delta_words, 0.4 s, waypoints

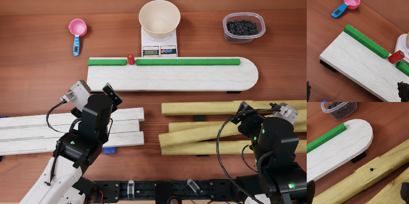R 295 605 167, 20 57 80, 85 30 -43, 92. L -188 612 233, -20 54 82, 84 -34 43, 92. Camera 783, -2 95 32, 100 2 0

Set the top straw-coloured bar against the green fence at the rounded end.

R right 15 up 17 tipnear 10 cw 14 tipleft 11 L right 17 up 20 away 42 tipnear 8 ccw 15 tipright 12
